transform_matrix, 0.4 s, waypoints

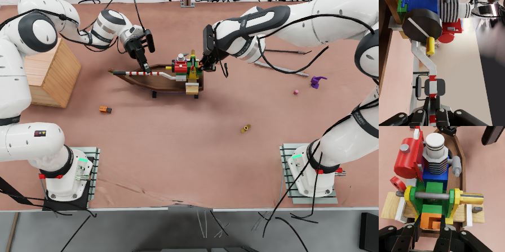R 410 -54 167, 2 57 -82, 100 -3 1, 29. L 378 178 179, -88 -47 1, 1 -1 100, 12. Camera -225 8 1027, 37 -1 -93, -2 -100 0
right matrix: 0.017 1.000 0.023 0.410 0.822 -0.027 0.568 -0.054 0.569 0.009 -0.822 0.167; gripper: 0.029
left matrix: 0.470 0.014 -0.883 0.378 -0.883 -0.009 -0.470 0.178 -0.014 1.000 0.008 0.179; gripper: 0.012

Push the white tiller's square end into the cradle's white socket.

right gripper: 0.000
left matrix: 0.466 0.021 -0.885 0.379 -0.885 -0.005 -0.466 0.168 -0.014 1.000 0.016 0.178; gripper: 0.000
